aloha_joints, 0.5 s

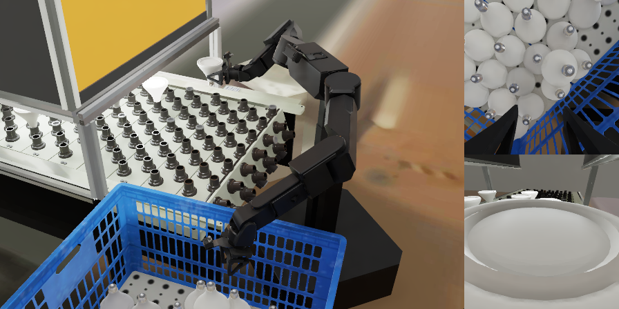R joints 68 62 -31 -134 -81 -54 -28, 239 -522 178, 85 -52 -10, -53 -85 2, 70. L joints 82 -58 -109 55 99 -4 -48, 539 526 63, 31 2 -95, -1 -100 -2, 49. Camera 880 1477 1156, -29 -77 -56, -94 35 0
[1.436, -1.008, -1.903, 0.957, 1.729, -0.069, -0.846, 0.49, 1.193, 1.077, -0.534, -2.334, -1.421, -0.945, -0.495, 0.70]

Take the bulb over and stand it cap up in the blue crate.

[1.479, -1.053, -1.890, 0.991, 1.737, -0.032, -0.869, 0.50, 1.154, 1.078, -0.465, -2.365, -1.420, -0.982, -0.527, 0.66]
